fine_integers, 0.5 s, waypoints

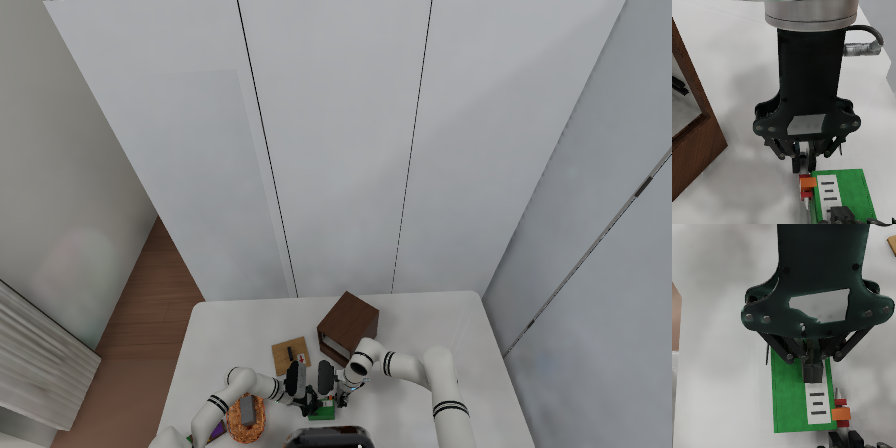R 321 -21 46, 1 23 -97, 100 -1 0, 9. L 299 44 61, -1 -62 -78, -100 2 0, 0. Camera -48 -35 1271, 69 -1 -72, -4 -100 -3
32139,-2063,4599,-21143,-20847,-2513,896,29862,4399,6102,18195,-18485,6338,0

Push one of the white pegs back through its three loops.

32069,-1777,4618,-20971,-20933,-2571,2456,29773,4609,6529,18246,-18517,6235,0
